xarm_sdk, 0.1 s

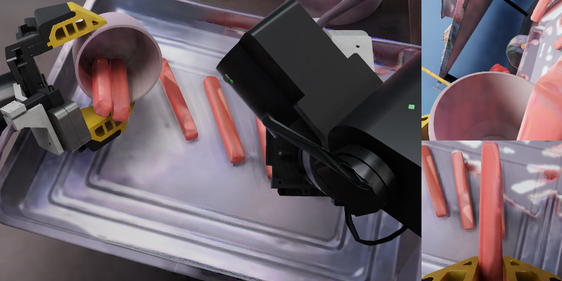R 253 -62 364, 49 1 -87, -1 -100 -1, 14. L 354 144 362, 43 -90 -1, -48 -22 -85, 84. Camera -2 0 845, 48 7 -87, 3 -100 -6
right.set_servo_cartesian([253.3, -61.7, 364.3, -179.2, -29.5, -1.0])
right.set_gripper_position(130)
left.set_servo_cartesian([353.7, 143.8, 362.2, -90.7, -31.7, -153.9])
left.set_gripper_position(756)

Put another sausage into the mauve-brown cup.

right.set_servo_cartesian([261.4, -23.8, 404.2, -173.2, -23.2, 2.3])
right.set_gripper_position(104)
left.set_servo_cartesian([353.7, 143.8, 362.2, -90.7, -31.8, -153.9])
left.set_gripper_position(662)
